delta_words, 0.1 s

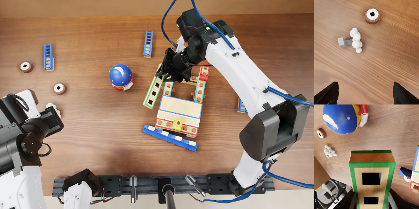R 15 588 284, -62 78 -10, 76 56 -32, 31. L -331 573 138, -27 83 49, 89 3 45, 54. Camera 780, 0 95 30, 100 0 0

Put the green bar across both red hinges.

R tipaway 0 close 31 L right 25 up 40 away 28 tipnear 1 cw 7 tipleft 6 open 1
